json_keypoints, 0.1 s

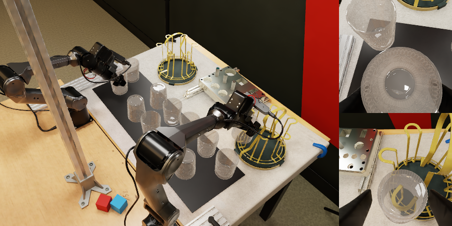R 424 -220 168, 72 8 -69, 6 -100 -6, 79. L 210 324 96, 55 10 -83, 19 -98 1, 76. Camera -220 -611 969, 41 54 -74, 79 -61 0
{"right": {"points": [337.5, -229.4, 250.9, 421.0, -170.5, 171.1, 426.6, -268.9, 165.3]}, "left": {"points": [143.8, 312.8, 195.6, 219.3, 277.3, 96.9, 200.8, 371.5, 95.6]}}

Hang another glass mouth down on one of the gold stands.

{"right": {"points": [317.0, -230.0, 271.2, 398.3, -168.6, 189.3, 404.0, -272.0, 183.1]}, "left": {"points": [149.6, 289.4, 249.5, 241.4, 252.8, 176.1, 231.8, 304.4, 159.1]}}
